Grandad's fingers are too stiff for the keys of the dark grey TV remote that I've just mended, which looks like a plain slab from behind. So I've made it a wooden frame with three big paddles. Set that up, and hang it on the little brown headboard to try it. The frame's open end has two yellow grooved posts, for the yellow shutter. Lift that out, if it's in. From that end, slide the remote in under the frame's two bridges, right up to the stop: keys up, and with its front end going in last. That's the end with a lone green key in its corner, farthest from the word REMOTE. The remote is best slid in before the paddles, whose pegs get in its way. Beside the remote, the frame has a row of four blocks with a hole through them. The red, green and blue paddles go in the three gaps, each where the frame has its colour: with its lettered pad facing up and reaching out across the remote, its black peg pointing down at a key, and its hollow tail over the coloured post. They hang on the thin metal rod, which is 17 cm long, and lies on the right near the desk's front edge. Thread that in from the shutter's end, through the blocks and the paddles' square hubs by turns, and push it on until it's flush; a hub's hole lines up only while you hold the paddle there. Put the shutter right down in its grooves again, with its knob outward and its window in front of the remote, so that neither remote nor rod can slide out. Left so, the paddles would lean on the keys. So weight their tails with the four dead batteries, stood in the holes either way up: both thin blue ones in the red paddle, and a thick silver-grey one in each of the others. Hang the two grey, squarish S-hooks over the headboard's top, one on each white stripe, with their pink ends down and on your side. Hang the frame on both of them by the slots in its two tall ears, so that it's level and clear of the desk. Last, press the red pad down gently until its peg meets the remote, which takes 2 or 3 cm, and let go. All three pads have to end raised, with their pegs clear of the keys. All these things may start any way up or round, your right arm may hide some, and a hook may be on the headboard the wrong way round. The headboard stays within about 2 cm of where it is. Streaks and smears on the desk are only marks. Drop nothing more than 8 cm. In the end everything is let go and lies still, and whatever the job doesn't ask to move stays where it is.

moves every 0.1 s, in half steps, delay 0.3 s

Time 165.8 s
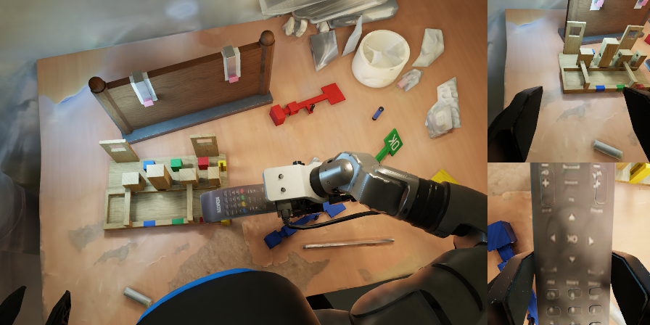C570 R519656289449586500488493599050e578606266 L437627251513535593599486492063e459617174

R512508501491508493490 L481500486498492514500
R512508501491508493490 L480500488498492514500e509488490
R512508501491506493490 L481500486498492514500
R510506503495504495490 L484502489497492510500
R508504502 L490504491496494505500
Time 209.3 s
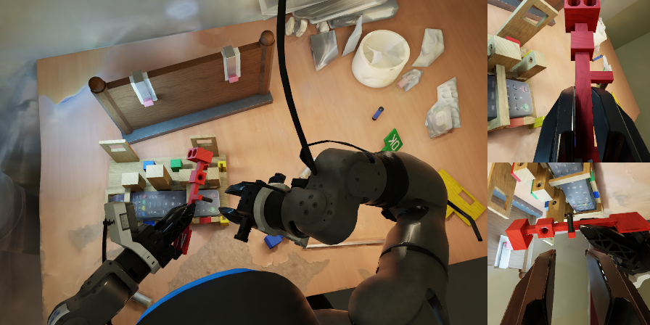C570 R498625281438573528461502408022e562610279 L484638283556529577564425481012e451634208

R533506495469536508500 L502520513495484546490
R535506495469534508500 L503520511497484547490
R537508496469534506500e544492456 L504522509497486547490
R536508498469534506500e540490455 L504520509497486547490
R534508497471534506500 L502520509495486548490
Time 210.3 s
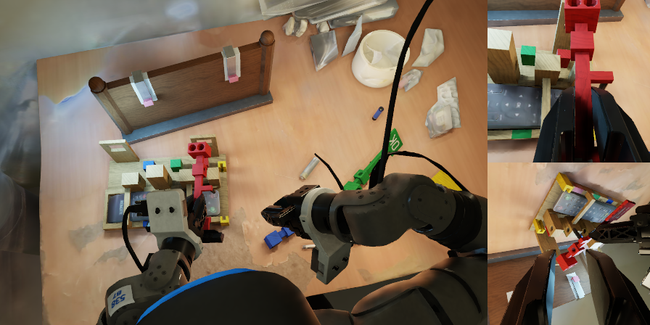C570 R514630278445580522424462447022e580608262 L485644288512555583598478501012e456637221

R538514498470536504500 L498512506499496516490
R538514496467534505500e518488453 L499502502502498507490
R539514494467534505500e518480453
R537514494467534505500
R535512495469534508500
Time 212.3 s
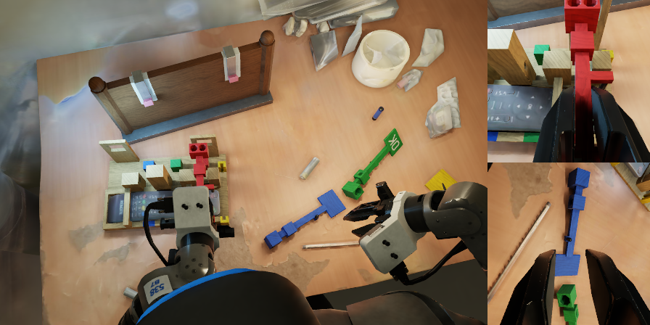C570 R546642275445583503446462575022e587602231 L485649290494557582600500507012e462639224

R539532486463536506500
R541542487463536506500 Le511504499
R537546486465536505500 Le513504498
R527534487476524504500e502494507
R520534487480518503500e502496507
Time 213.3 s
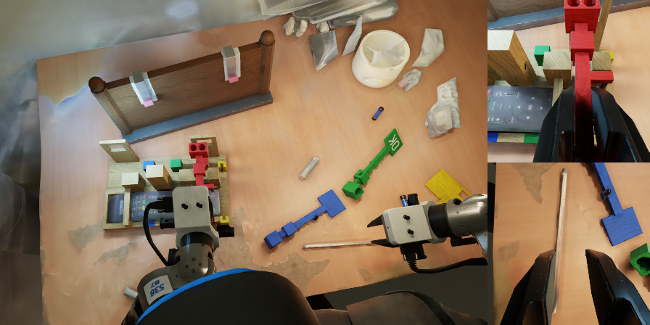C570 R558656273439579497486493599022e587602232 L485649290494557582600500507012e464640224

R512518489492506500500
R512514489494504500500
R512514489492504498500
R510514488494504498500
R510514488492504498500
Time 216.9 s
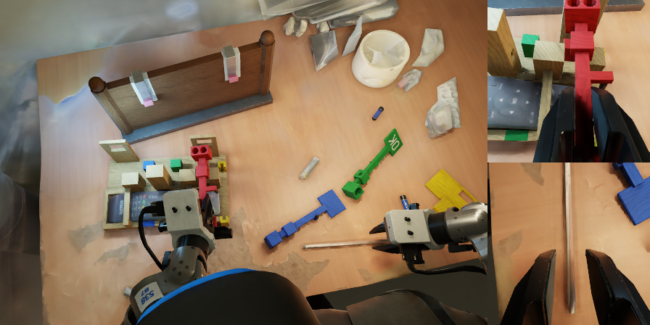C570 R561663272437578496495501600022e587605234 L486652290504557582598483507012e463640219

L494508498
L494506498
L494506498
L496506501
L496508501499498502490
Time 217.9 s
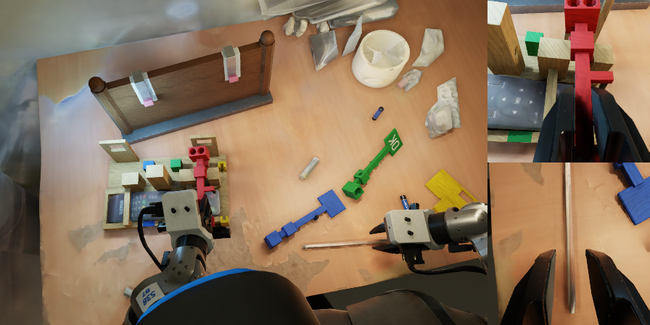C570 R561663272437578496495501600022e587605234 L485654290502556583599485507012e462640219

L499512502498500514490
L501512502499500510490
L501512502499500510490
L500510500500500506490
hold
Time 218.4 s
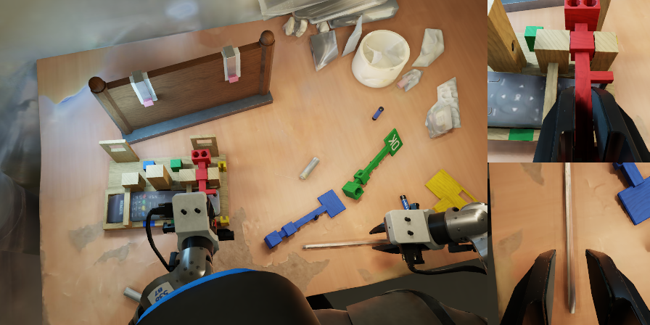C570 R561663272437578496495501600022e587605234 L486657290498557582600495507012e463640219

hold
hold
hold
R488512499501498498500
R480522498
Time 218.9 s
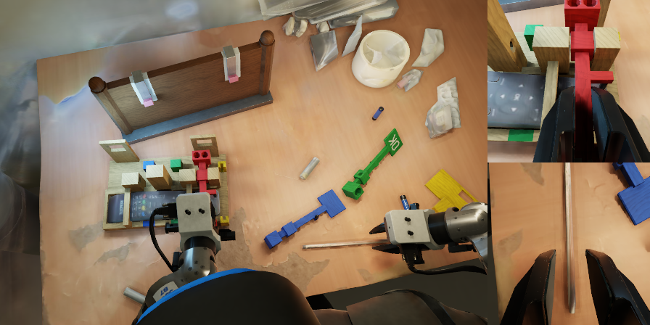C570 R561663272437578496495501600022e587605234 L486658290495557582600498507012e463641219

R477526500
R482524499
R484522498
R486518498
R488514499
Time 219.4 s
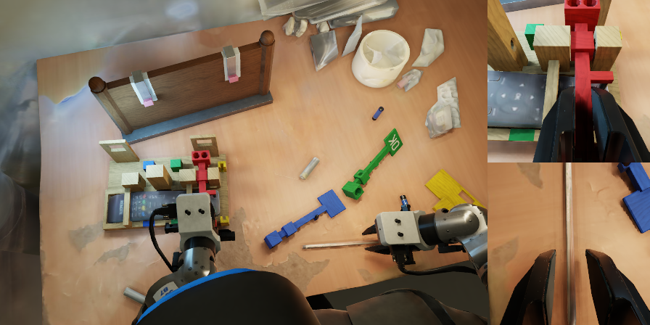C570 R558666272438578495494501600022e586607235 L485658290495557582600498507012e463640219

R490512499
R492510500
R492510500
R492510500
R490512499
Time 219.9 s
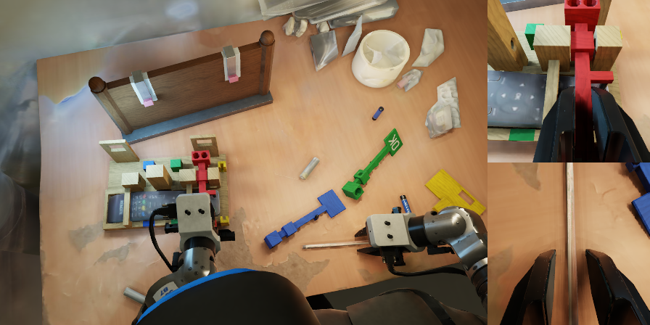C570 R556669271438578495494501600022e585609235 L485658290495557582600498507012e463640219

R492510498
R497510497
R499510496
R499508496
R502510494
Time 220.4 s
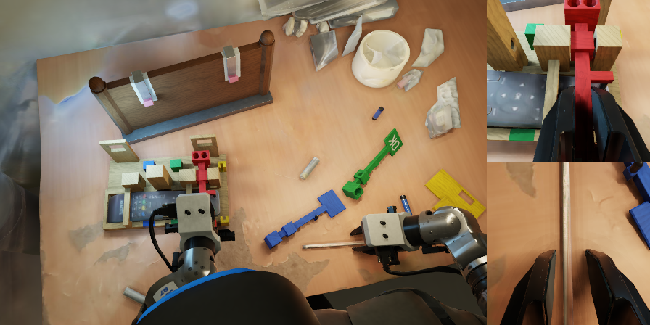C570 R554669272436577496493500600022e585610235 L485658290495557582600498507012e463640219

R502510494
R502510494
R502510494
R502510494
R502510494
R502510494
R502510494
R502510494
R502510494
R502510494497500497495
R502510494497500497495
R501510496497500497495
R501508496497502497495
R503508497497502497495
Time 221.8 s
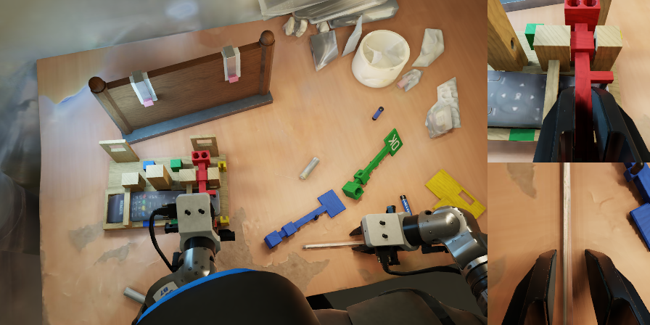C570 R554669272436577495492499600019e585610235 L485658290495557582600498507012e463640219

R504508495497502497495
R504508495497502497495
R504508495497502497495
R504508495497502497495
R504508493497500495495
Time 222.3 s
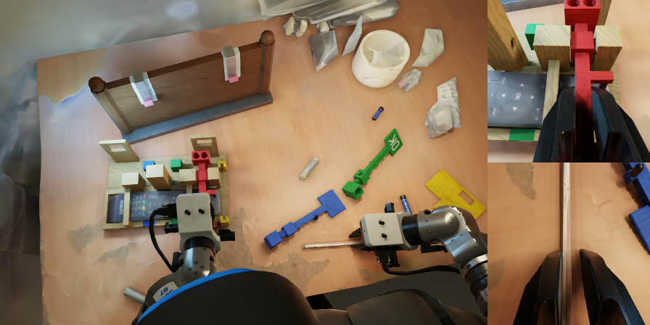C570 R553669272436577496492499600012e585610235 L485658290495557582600498507012e463640219

R504508493497500497495
R504508493497500497495
R504508493497500497495
R502508492497500497508
R502508492
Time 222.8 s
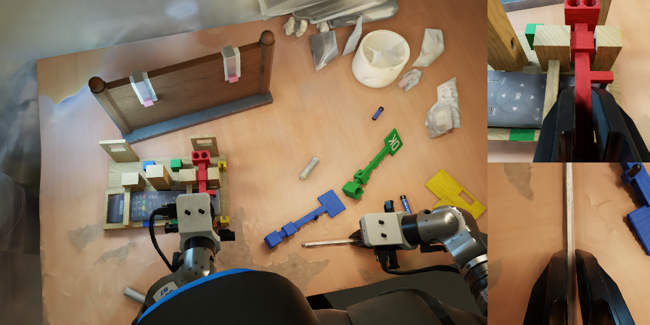C570 R553669273436577496492499600006e585610235 L485658290495557582600498507012e463640219

R504508493
R504508493
R504508493
R504508493
R504508493
R504508493
R502508492
R504508493
R504508493
R504508493
R502508492
R502488492
R502468492
R490434507502502501500
R470404533510500507500
R448422550517502513500
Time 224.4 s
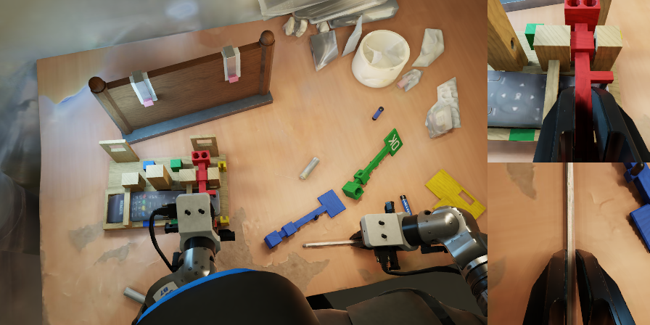C570 R555669271438578494493501600006e585609235 L485658290495557582600498507012e463640219

R437448559522502517500
R432468564524504517500
R456482539514502510500
R457492535511502512500
R448494545515502513500
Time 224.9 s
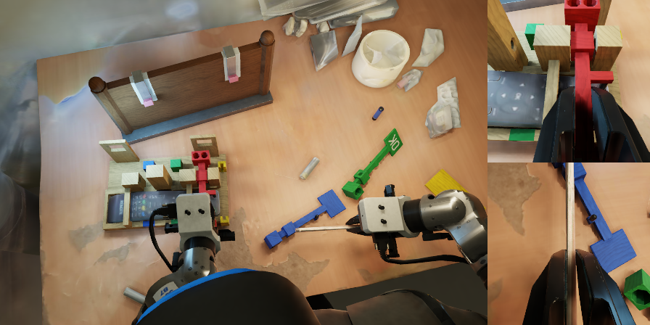C570 R548656278434576501494493600006e587604236 L485658290495557582600498507012e463640219

R436494559520502516500
R460500537514502508500
R460502537514502508500
R452502545516502511500
R442500552520502512500
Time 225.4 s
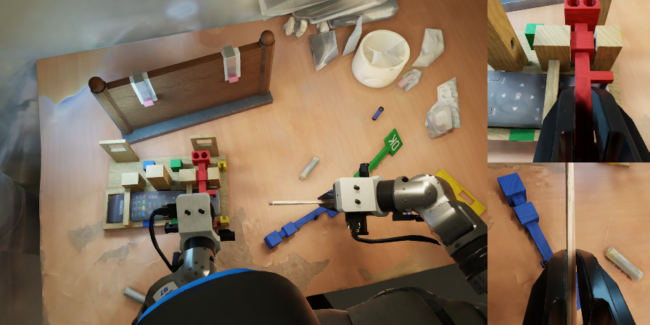C570 R536654288428568510497482598006e585610242 L485658290495557582600498507012e463640219

R460504537514502508500
R470512527511502505500
R474516526511500505500
R473516523511500505500
R478514519509498505500
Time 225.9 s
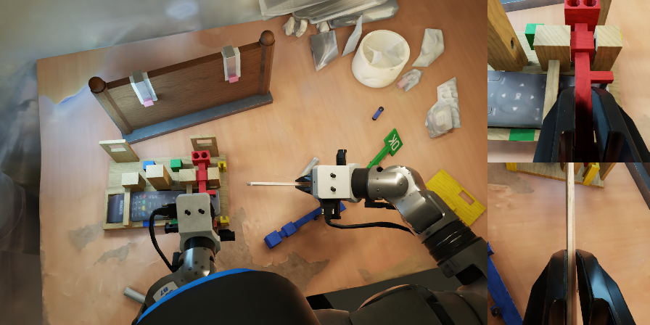C570 R527656296424562518501472596006e581616247 L485658290495557582600498507012e463640219

R481508515509498505500
R483504516509498505500
R484500514509498505500
R484498512507498504500
R484496512508498502500
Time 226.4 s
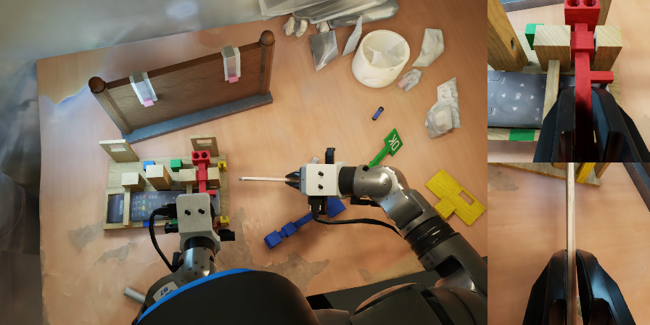C570 R523661300422559521502469595006e577621250 L485658290495557582600498507012e463640219

R484496512508498502500
R484496512509498505500
R487494511507498504500
R487492509507498504500
R490488507505498504500
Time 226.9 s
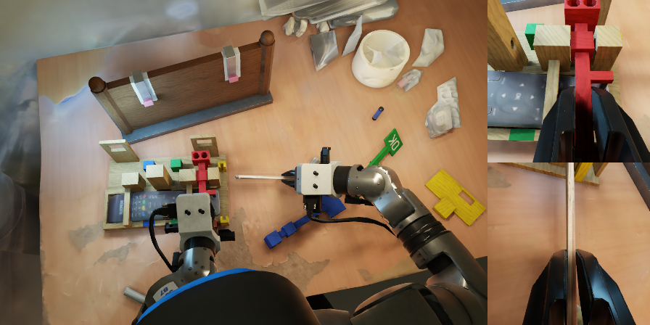C570 R522663301422558522503467594006e576623251 L485658290495557582600498507012e463640219

R490488507505498504500
R490486507505498504500
R490486507505498504500
R490486507505498504500
R490486507505498504500
R490486507505498504500
R491490504505498504500
R493492502
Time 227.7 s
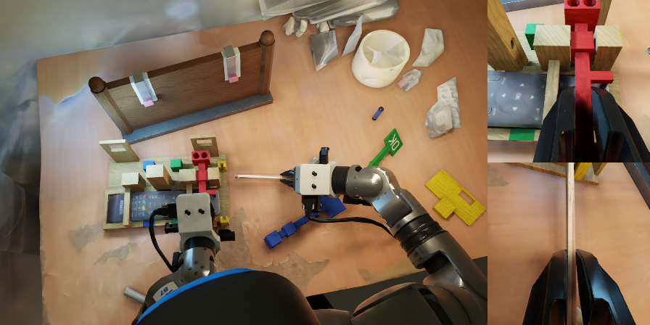C570 R521663302422558523503467594006e575623251 L485658290495557582600498507012e463640219

R496494501
R498496501
R498496501
hold
hold
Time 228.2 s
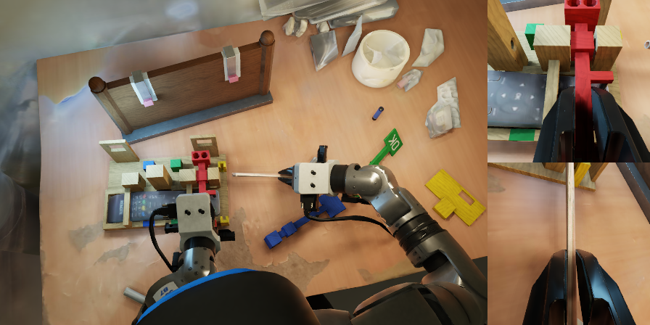C570 R520662302421556523503465594007e575623251 L485658290495557582600498507012e463640219

hold
hold
hold
L502498501
L501496502
L501496502
L501496502
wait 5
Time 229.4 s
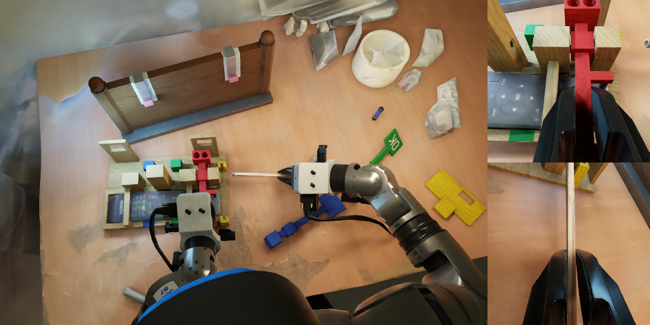C570 R520662302421556524503465593007e575623251 L486658290495557582600499507012e463640219

R494494500502500486504
R487486502503498474500
R483484501503498468500
R484488499501500467500
R488498497500502477500
R493506494500502485500
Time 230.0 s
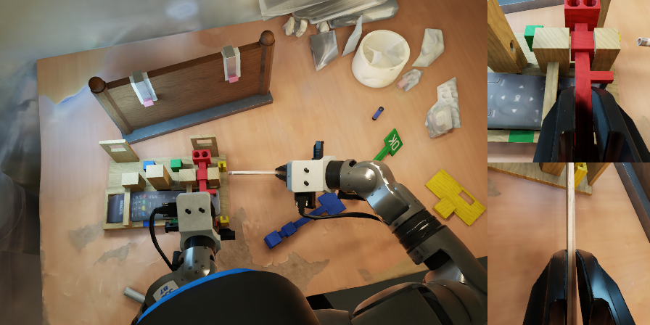C570 R518659304427563524498462592006e575622253 L486658290495557582600498507012e463640220

R499508496498502493500
R499506498
R501504498
R501504498
hold
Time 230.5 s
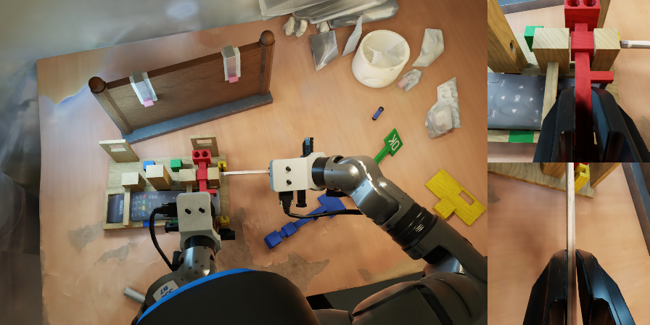C570 R516658303433570525495462592006e575621256 L486658290495557582600498507012e463640220

R502504499
R502504501
R502504499
R502504499
R502504499
R502504499
R502504499
R502504499
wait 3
R500504500
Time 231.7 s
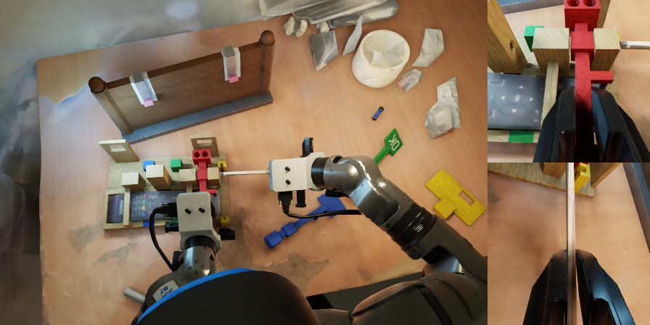C570 R516658303434570525495462592006e575621256 L486658290495557582600498507012e463640220

R500506500500498500500
R498506501
R495500503
R493496502
R494496498
R495498496
R493498496
R494502498
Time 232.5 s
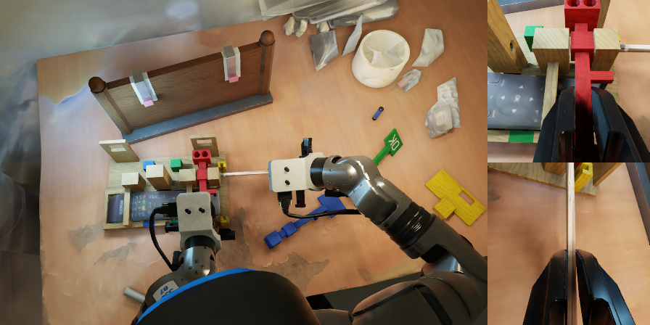C570 R516659303434571525494462592006e575621256 L486658290495557582600498507012e463640220

R496504501
R495500505
R494498507
R493494504
R494492500
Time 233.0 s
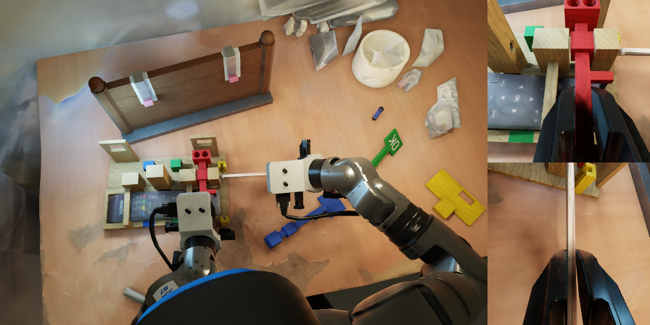C570 R515659302434571524494463593006e574621256 L486658290495557582600498507012e463640220

R492494498
R492494498
R490496499
R488496499
R488496499
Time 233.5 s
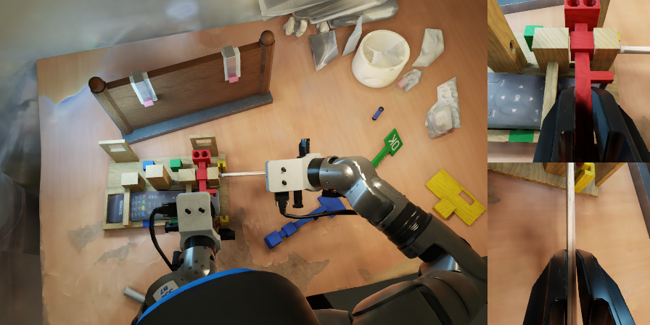C570 R515659303434571524494463593006e574622257 L486658290495557582600498507012e463640220

R490496499
R490496499
R490496497
R490496497
R492496498
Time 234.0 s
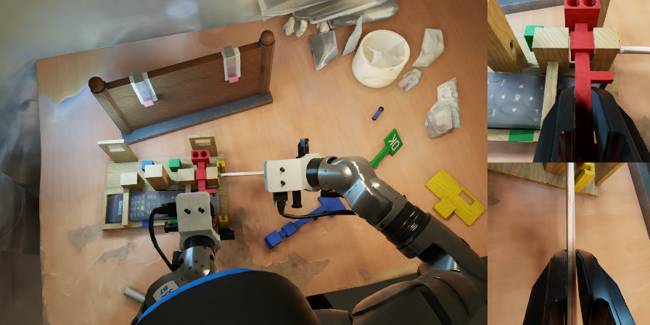C570 R514659303435572525494463593006e574622257 L485658290494557582600499508012e463640220

R492496498
R490496497
R492496498
R490496497
R490494497
R492496498
R490496497
R496496499
R501496498
R504496499
R508494502
R511496505
R512496503
R508496502
R503496503
R501496502
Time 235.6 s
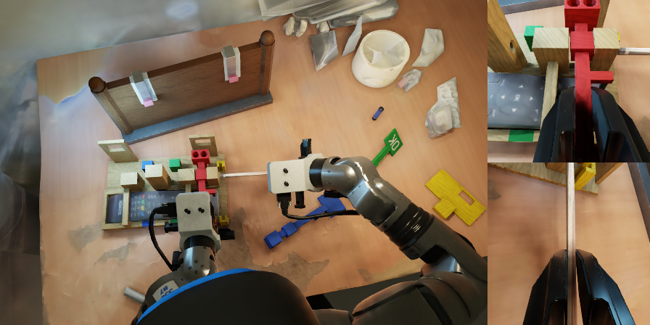C570 R516659303434571525493462592006e575621256 L485657290495557582600499507012e463640220

hold
R499496502
hold
hold
hold
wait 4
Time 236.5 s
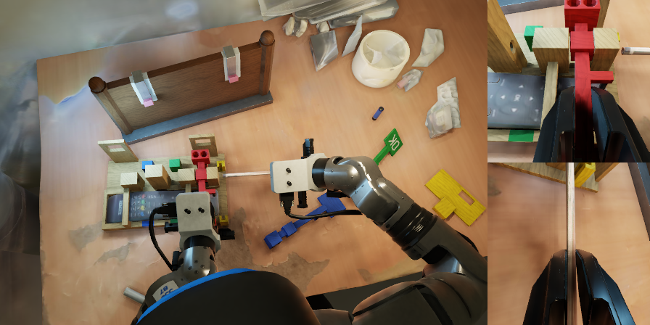C570 R516659303434571525494462592006e575621256 L485657290495557582600499507012e463640220

hold
R498498501
R493498502499500498500
R494498500
R497502497
R499504496
R499502496
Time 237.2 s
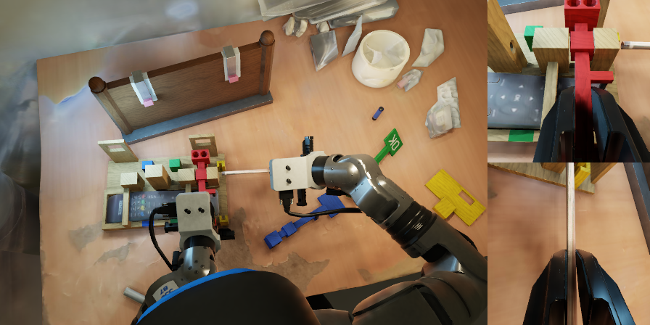C570 R516658304434571525494462592006e575621256 L485657290495557582600499507012e463640220

R499502496
R499502498
R499502498
R499504498
R501504498
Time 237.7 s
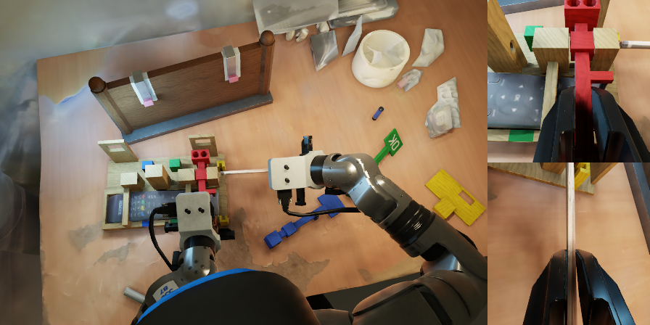C570 R516658304434571525494462592006e575621257 L485657290495557582600499507012e463640220

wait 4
R499502496
R497502495
R495502496
R494502500
R494498500
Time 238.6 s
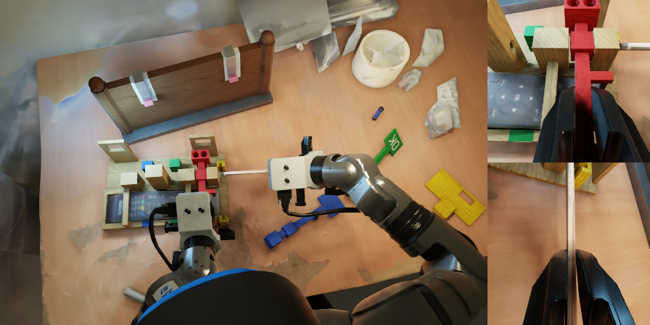C570 R516658303434571524493462592006e574621257 L485657290495557582600499507012e463640220

R496496499
R497500495
R497502495
R497506497
R496506499
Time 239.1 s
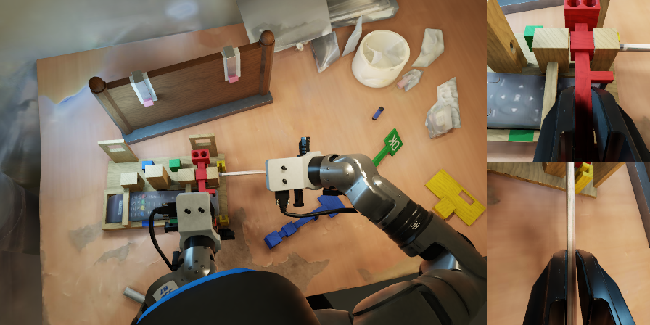C570 R515658303434571524493463593006e574621257 L485657290495557582600499507012e463640220

R497504503
R496500505
R495498503
R496496499
R497498495
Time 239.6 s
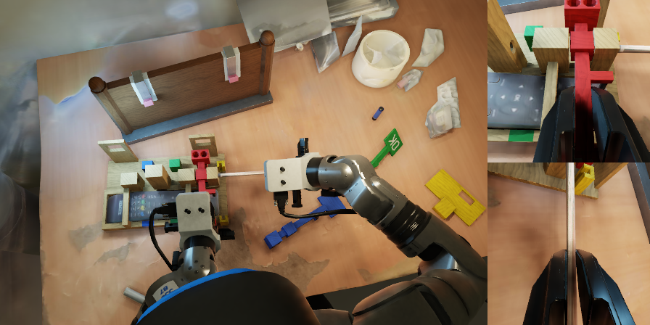C570 R514659303434571524494463593006e574621257 L485657290495557582600499507012e463640220

R496500493
R495502496
R492502498
R494502498
R496502499
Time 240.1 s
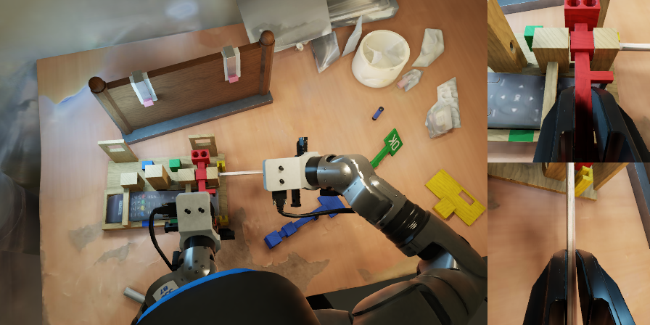C570 R514658303434571524494463593006e574622257 L485658290495557582600499507012e463640220

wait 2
R488500499
R480500498
R478500498
R482500497
R484500498
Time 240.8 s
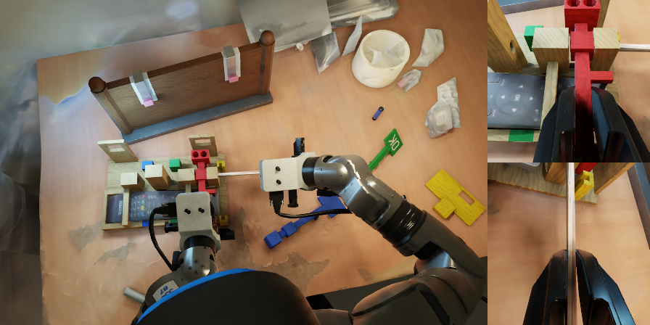C570 R512658303434571524494463593006e573622258 L485658290495557582600499507012e463640220

R484500498
R480500498
R476500497
R476500497
R478500496
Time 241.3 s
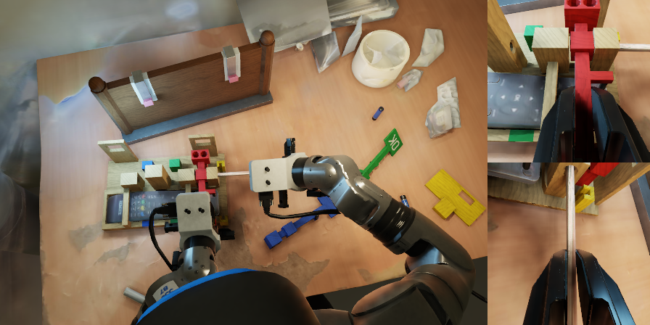C570 R508659303434571524494463593006e570624260 L485658290495557582600499507012e463640220

R482500497
R488500499
R490500497
R490500497
R486500498
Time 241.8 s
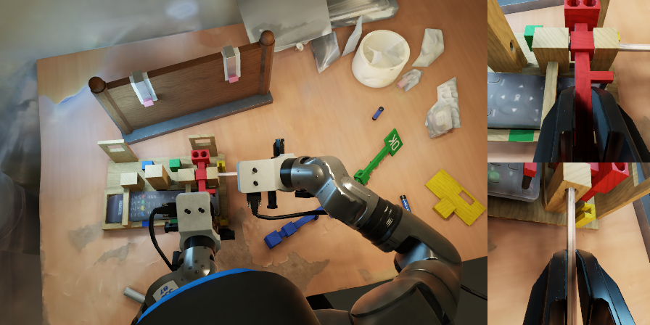C570 R503658302434571524494463593006e567625261 L485658290495557582600499507012e463640220

R486500498
R488500499
R494500498
R496500499
hold
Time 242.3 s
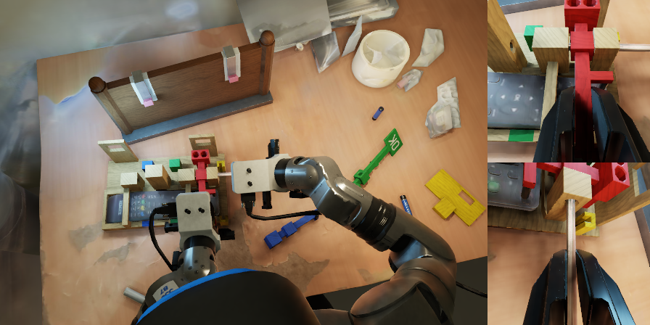C570 R501658302434571524493463593006e566626262 L485658290495557582600499507012e463640220

hold
hold
R498500499500500500514 L500500500500500500514
R499500498500500500513 L500500500500500500511
R498500499502500501508 L498500499500500500508
hold
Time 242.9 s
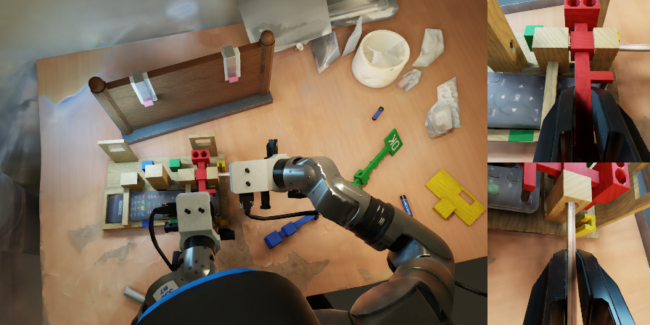C570 R501659302434572524493463593010e566626262 L486658290495557582600498507014e463640220

hold
hold
R512486495 L499490483
R526472491 L499480468
R549454495495510503500 L485460465498510508500
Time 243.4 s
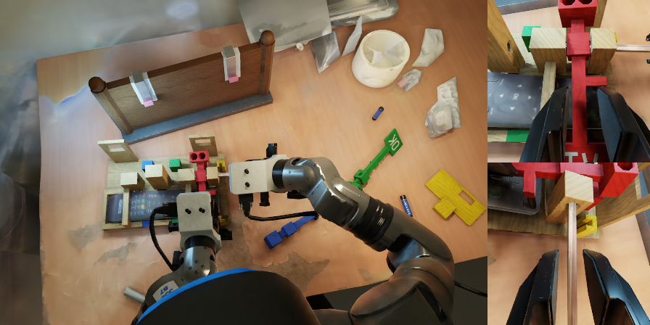C570 R501659302434572524493463593018e566626262 L486657290496557582600498507022e463640220

R565444504490520506500 L468444472499518512500
R571444512487528509512 L457440492497528518513
R571448520487530511512 L453446505495532517513
R557458518489526509507 L458462509494526515507
R562464516490528507500 L459466505492526512500
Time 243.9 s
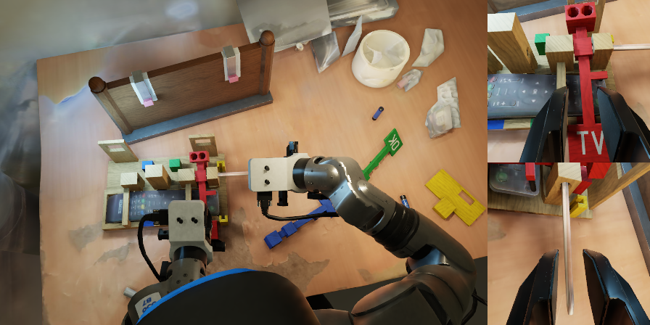C570 R512651301436572527502466594024e572623258 L482648286500557582600504497028e458638220

R570468511487532509500 L455464506492530514500
R557476510490526507500 L459470505494522513500
R561486505490528507500 L466472495494524513500e448440493
R570496495488530507500 L468472489496528515500e446432485
R562500495488526507500 L471472492498522514500
